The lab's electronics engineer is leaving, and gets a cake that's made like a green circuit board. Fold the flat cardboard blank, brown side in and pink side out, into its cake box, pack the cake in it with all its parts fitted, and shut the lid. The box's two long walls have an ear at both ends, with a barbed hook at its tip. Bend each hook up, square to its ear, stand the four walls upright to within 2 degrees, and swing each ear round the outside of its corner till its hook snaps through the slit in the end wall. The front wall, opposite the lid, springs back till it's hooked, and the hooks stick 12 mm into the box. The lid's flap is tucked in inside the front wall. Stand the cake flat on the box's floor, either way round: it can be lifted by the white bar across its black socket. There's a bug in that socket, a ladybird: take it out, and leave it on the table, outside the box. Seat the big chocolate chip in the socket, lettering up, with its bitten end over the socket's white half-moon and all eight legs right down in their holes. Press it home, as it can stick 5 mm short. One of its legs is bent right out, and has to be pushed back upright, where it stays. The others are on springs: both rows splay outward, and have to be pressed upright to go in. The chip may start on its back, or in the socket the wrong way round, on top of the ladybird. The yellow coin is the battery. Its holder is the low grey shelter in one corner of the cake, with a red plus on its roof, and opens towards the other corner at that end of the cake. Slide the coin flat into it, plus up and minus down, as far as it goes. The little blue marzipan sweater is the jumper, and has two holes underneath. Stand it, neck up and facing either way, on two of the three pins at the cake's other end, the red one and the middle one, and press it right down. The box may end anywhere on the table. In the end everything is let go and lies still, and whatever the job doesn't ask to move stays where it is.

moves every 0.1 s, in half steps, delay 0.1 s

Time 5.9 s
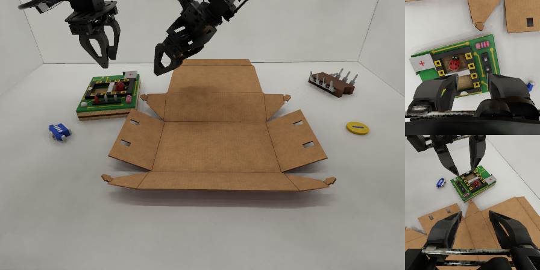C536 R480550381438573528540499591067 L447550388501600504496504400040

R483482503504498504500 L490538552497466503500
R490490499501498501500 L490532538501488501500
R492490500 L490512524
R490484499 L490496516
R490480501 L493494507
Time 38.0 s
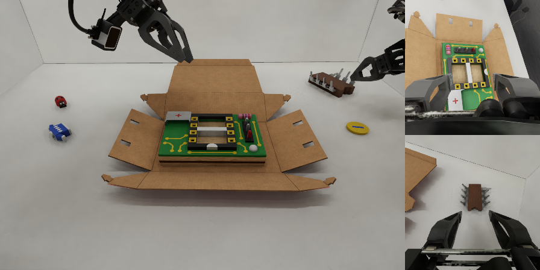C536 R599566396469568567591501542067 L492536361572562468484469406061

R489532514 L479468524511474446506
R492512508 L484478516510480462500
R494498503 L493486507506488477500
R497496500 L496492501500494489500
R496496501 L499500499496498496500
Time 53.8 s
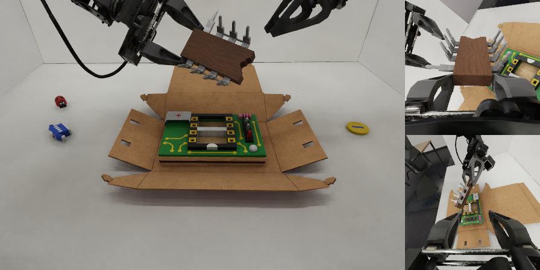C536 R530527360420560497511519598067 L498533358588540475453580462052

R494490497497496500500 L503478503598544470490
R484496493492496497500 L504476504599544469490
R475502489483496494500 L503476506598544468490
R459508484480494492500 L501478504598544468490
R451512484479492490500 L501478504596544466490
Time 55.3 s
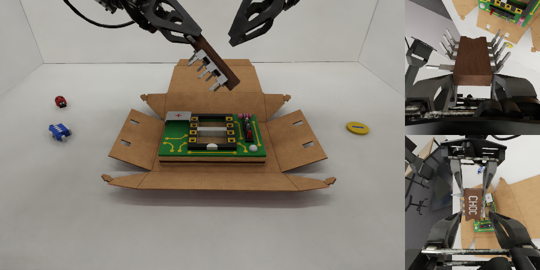C536 R513528354428566478513544589067 L499528355586538467512548587052

R497500497 L499498510
L499496510503496497490
R497500497 L500498508
L499498510
L499498510
L497498511503496497490
L500498508
L499498510503496497490
L499496510
R497502497 L497496511504496499490
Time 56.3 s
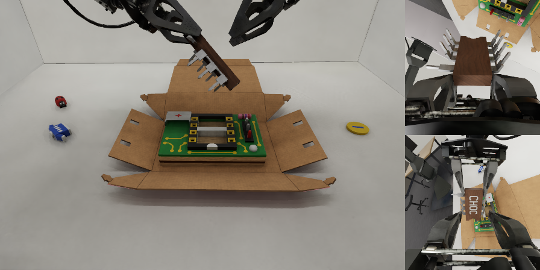C536 R513528354428566477512544589067 L499528355586538467512548587052

R497502500 L499498510
L499498510503496497490
L499498510
L500498508
L499496510
L500498508
R494512492497502503500 L499498507
R487524487494504506500 L499500504
R479534479493504507500
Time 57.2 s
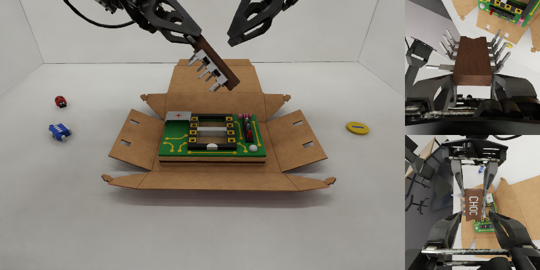C536 R512529353427565477512545588067 L499528355586538467512548587052

R475536475493502507500 L500498506504496496490
R479530479494502506500 L500498506504496496490
R480526483 L499496507506496497490
R483522486 L500496506
R484520487 L499496507
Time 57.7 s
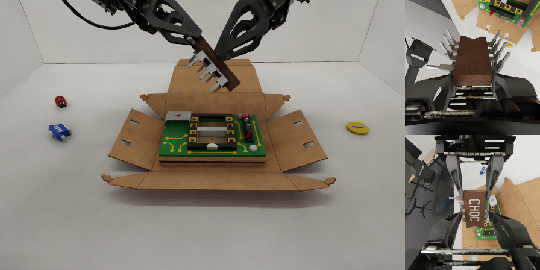C536 R507535351425561476512548587067 L499529354587538468512548587052

R489516489 L499496507
R490514490 L499496507
R493516490 L499496507
R496514490 L499496507
R499510490499500501488 L499496507
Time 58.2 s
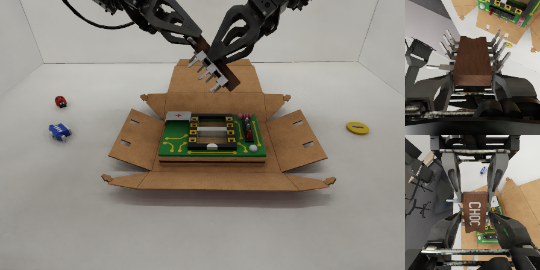C536 R505537350425561476512548587067 L499529354587538468512548587052

R500506492499500501488 L499496504
R501506493499500499493 L499496507
R501506493 L499496507
R501506493 L499496507
R501506493 L499496507
R503502494500500500487 L500494506
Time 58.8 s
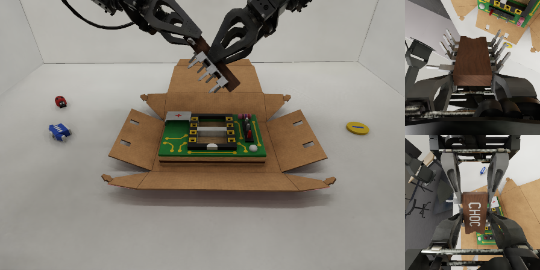C536 R505537350424561477512548587056 L499529354587538468512547587052

R501496499501500501487 L500494506
R504494501501500501491 L500494506
R504496499500500500479 L500494506
R504496501500500500479 L501494504
R504494501501500501479 L500494506
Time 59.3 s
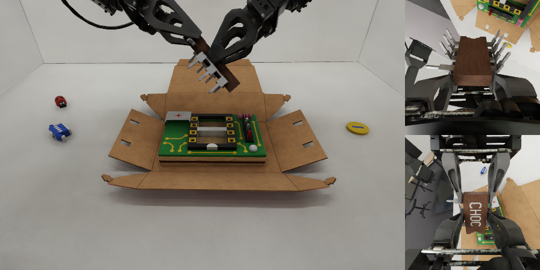C536 R504537350424561476511548587052 L499529354587538468511547588052

R503496500 L500494506
R503496500 L500494506
R503496500 L500494506
R503496500 L500496506
R503496500 L501494504
R501496499 L500494506
R501496499 L500494506
L499496504
L500496506
L499498504
L499496504
L499496504
L499498504
L499498504
L499498504
R501500499501500499490 L499500510501498499508
R503500497 L499502513
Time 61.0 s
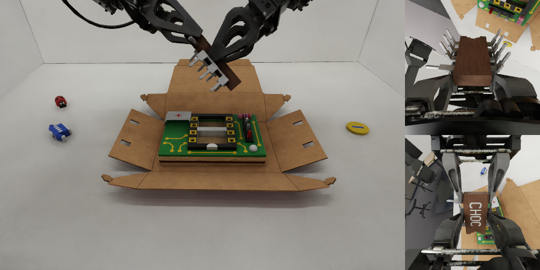C536 R505536350424561477511548587052 L499528354587538468512547588052

R503500497 L497502514500498497516
L496502513500498497515
L480490517501498499510
L462480521
R500502503 L438478528506496500500
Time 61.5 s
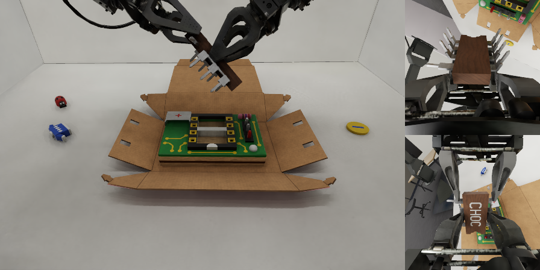C536 R505536349424561477511547588052 L497527355587537467513547587066

L424478528508496500500
R496500501492506492490 L439492521514494497489
R494498503484512482490 L458506511516492496489
R492502497472522463490 L472516503517490494484
R492504492463532452490 L477520500517490494490
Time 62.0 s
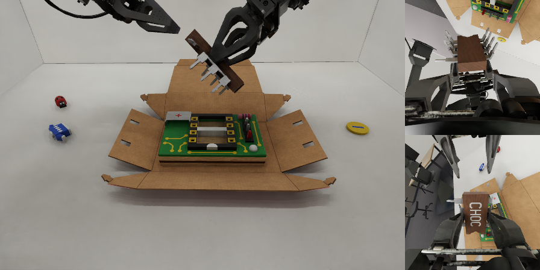C536 R506537349428565476521554582052 L487525358589537473512540591055

R493510484460544441490 L476520504518490496485
R493510484463550438490 L477522503518490496489
R494512486472558438490 L476522501518488496484
R493512487480562441490 L476524501517488494489
R494514483487566445490 L477524500517490494485
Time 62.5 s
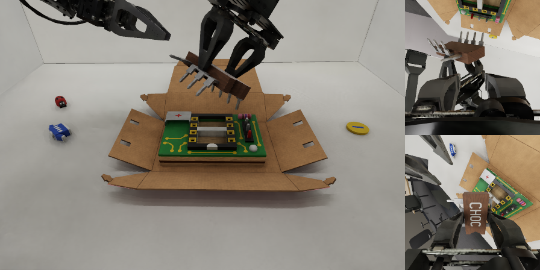C536 R505541343455586476578551537052 L483530357592536484508524597029

R497516483494568449490 L476524501517490494490
R497518483501572456490 L477528500514488494485
R499520482507574462490 L479536499513488496490
R497518483513574473490 L483534500513488496490
R496516487518574479490 L489532500513490496494
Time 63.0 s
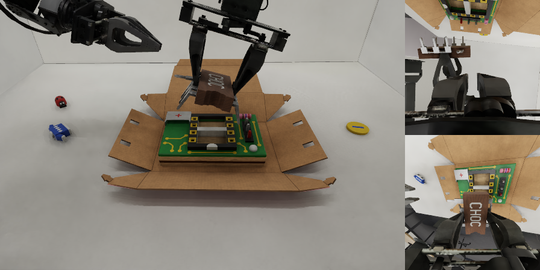C536 R505544339476597493595522480052 L480534357594534494503509600007

R497520489518566487490 L506536494506494497493
R497524489518558496490 L520542492
R499542493511532497490 L538544490
R500554494506510497490 L548544489
R500544497 L551542494499500501500
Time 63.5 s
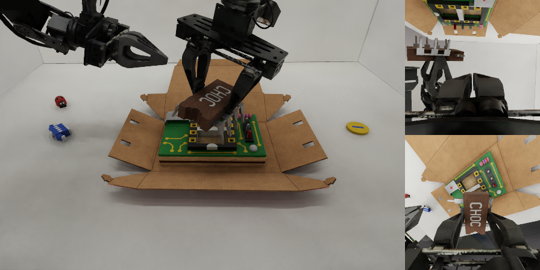C536 R504550336481598510582521448052 L486540356595532497501505600000

R501528499 L549538499
R499510501 L537530500
R496500504503500500490 L525524503
R496500504 L511516503
R494502506 L503512503
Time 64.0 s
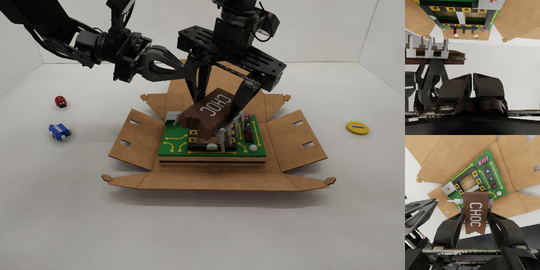C536 R504552336481598510582521447052 L494545355595532497501505600000

R496502504 L499504501
R496502504 L494500500501498501500
R496502504 L494500500
R497502503 L496502501
R496502504 L496506499
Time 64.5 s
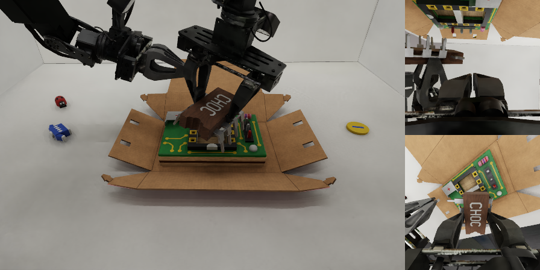C536 R504552336481598510582521447052 L494544356595532498501504600000

R496502504 L496506499
R497502503 L496506499
R496502504 L497506497
R497502503 L494506500
R497502503 L496508499
R496502504 L496506499
R497502503 L497506497
R496502504 L494506500
R497502503 L496506499
R497504503 L494506497
R496502504 L496506499
R494504506 L500514492497500503500
R492506508 L506524486494500503500
R494504506 L517530480
R497502503 L524530479
R497500503 L528530477497500503500
R496502504 L527532479
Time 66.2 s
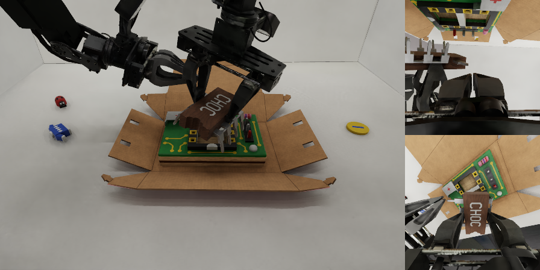C536 R504552336481598510582521447052 L498547354595532498501504600000

R496502504 L516532490500498503500
R496500504 L500532503
R496500504 L496534501
R494500503 L499536496499500501500
R496500504 L501538493
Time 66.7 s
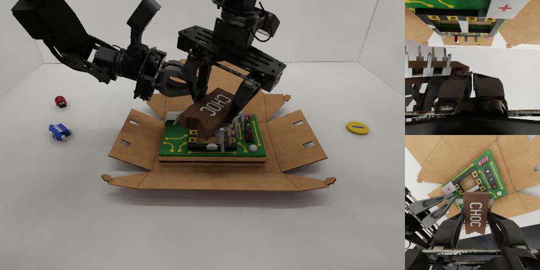C536 R504552336481598510582521447052 L500552353595532499500503600000

R497502503 L504538490
R496500504 L507540482496500504500
R496500504 L511542475494502506500
R497500506 L516536473496502504500
R496500507 L516532470494504503500
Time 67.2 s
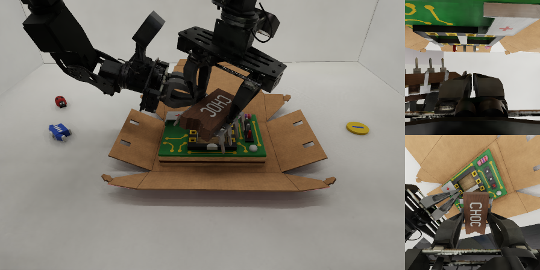C536 R505552336482598509583520447052 L502557352594533500499503600000

R496500507 L516528470494504503500
R494500506 L516526470494504503500
R494500508 L511522472496504504500
R494500508 L511520472496504504500
R494500508 L509518469496506504500
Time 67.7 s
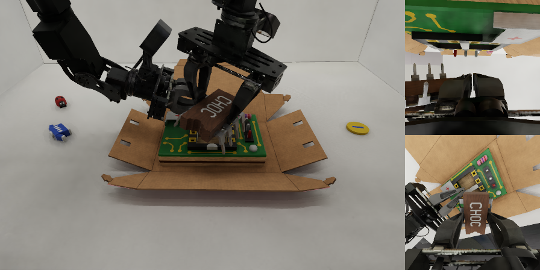C536 R505552335482598509582520447052 L504559352594533502497503600000

R494500508 L507516470496508501500
R494498508 L507516470496508501500
R494498508 L507512470496508501500
R494500508 L482502476497508503500
R494498508 L462492482499506501500
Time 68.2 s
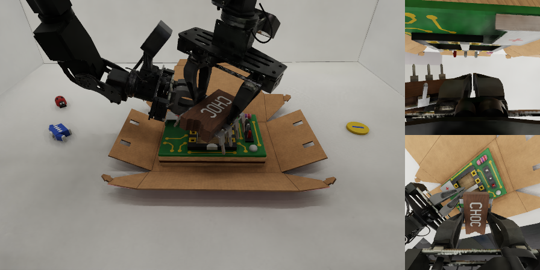C536 R504552335482598509583520447052 L504559351594533501497503600000

R496500510 L452484483497506500500
R499500510 L459488490
R500500508 L462492496
R500500508 L463494497
R500500508 L465496496
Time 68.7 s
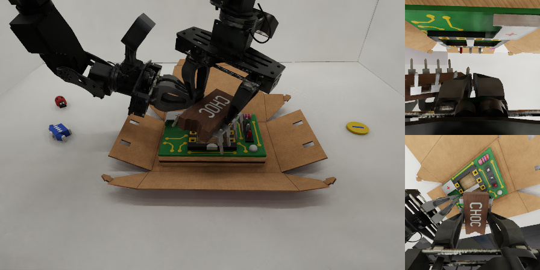C536 R504552335481598510583521448052 L496556350594533498501503600000

R500500508 L467498496
R500500508 L473500496
R499500507 L476500496
R499500507 L477502494
R499500504 L479502493
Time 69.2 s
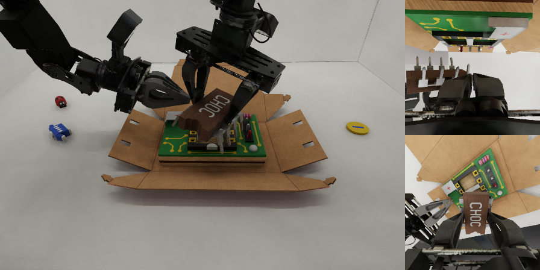C536 R504552336481598510583521448052 L492555350594533498501503600000

R500500506 L479500496
R500500506 L483502494
R499500504 L487502493
R499500504 L492504494
L492504494
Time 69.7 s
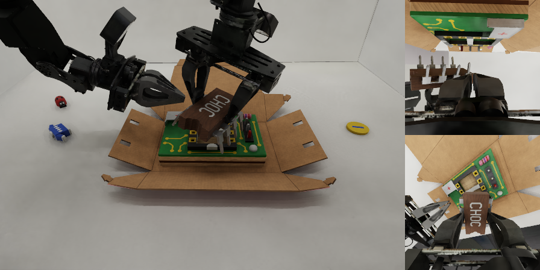C536 R504552336481598511583521448052 L490554350594533498501503600000

L493504496
R499500504 L493506496
L493506496
L493506496
L493504496
L493504496
L493504496
L493506496
L493506496
L493506496
L493504496
L493504496
R500500506500490500490 L476518484
R501500513500478500490 L458532472494498500500
R504500524501456501490 L446536466494498500500
R508500531503440500490 L446534466494498500500
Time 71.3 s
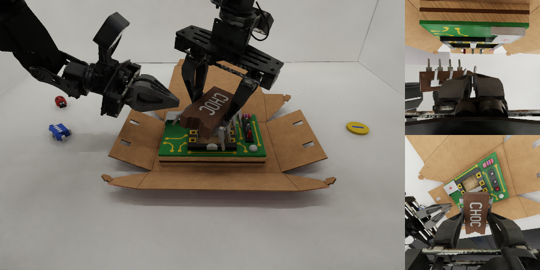C536 R504552338480598509589522461052 L485557348594533499500503600000

R507502538501434501490 L467518479
R506504540501434501490 L487506490499500501500
R499512533500460500490 L497502494
R492518523499484501490 L497502494
R490518513 L497504492
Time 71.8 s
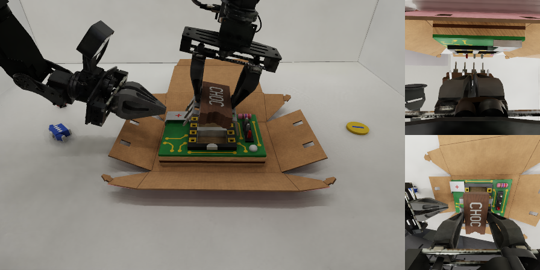C536 R505555346478598502598522498052 L481558347594533500499502600000

R492512508 L496504493
R494506506 L497506492
R497500503 L497506492
R497496503 L497506492
R497496500 L497506492
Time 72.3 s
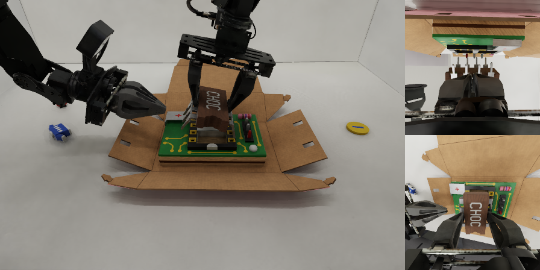C536 R504557347478598502598522498052 L481558347594533500499502600000

R499496501 L497506492
L497506492
L497506494
L497504494
L499504496
L499504496
L499502496
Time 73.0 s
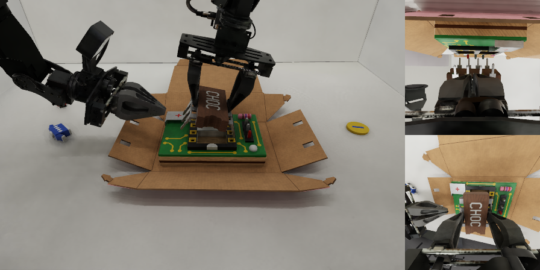C536 R504557347478598501598522499052 L481558346594534499500503600000

L499504496
L499504499
L499502499
hold
hold
hold
L499504499
L499502499
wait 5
R500506503 L497504500497500497500
R500514506501500501490 L496508499494500497500
R500518508 L497504503
R499522507 L500500506
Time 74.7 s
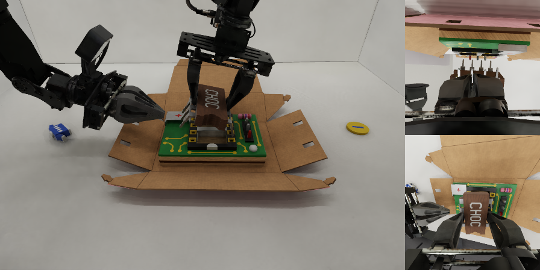C536 R503556349476597504597524499052 L481560345594533498500505600000

R501526504 L501498507
R500524503 L500498506
R500520503 L510502507503500500500
R497514506 L523508506504500501500
R497510506 L528512506
